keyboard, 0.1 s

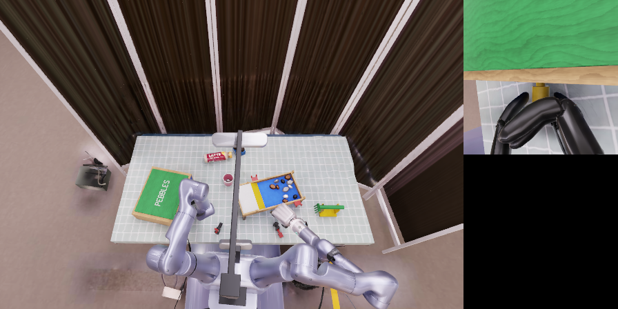R 227 1219 345, -23 95 -21, -66 0 75, 43, tips -32 91 114, -50 125 136, -43 80 79, -55 82 65, -70 76 55. L -247 1314 478, -44 80 -41, 18 53 83, 34, tips 26 91 114, 51 116 138, 44 69 83, 55 73 67, 70 70 57. Camera 1348, -1 86 51, 100 1 0

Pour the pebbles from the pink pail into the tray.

R> d3 r1 w12 k1 e2 l1 z7 L> d3 r7 w3 z7
